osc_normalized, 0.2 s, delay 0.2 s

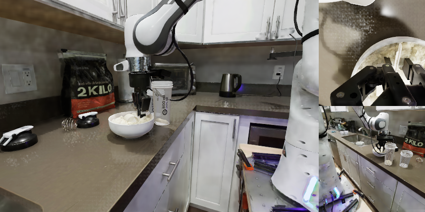R 515 -1 63, -2 -2 -100, -75 66 0, 23. Camera 228 535 245, 36 -90 -23, -93 -37 0

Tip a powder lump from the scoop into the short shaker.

[-0.025, 0.002, 0.171, 0.000, 0.000, 0.000, 0.02]
